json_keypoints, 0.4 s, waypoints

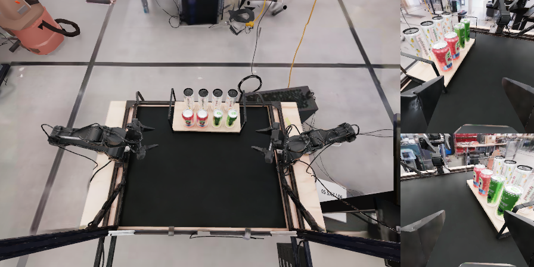R 32 -245 227, 32 87 -38, 94 -34 1, 79. L 37 235 228, 29 -85 -44, -95 -33 0, 79. Camera -292 9 1032, 40 1 -92, 1 -100 0
{"right": {"points": [-6.0, -349.1, 272.2, -14.2, -227.8, 226.6, 78.8, -261.6, 227.4]}, "left": {"points": [2.4, 336.6, 281.1, -9.3, 218.7, 228.1, 84.3, 250.9, 228.1]}}

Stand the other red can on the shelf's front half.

{"right": {"points": [-6.1, -348.9, 272.2, -14.5, -227.6, 226.4, 79.2, -261.7, 227.3]}, "left": {"points": [-7.8, 349.2, 269.8, -19.2, 227.3, 226.0, 75.2, 259.8, 225.0]}}
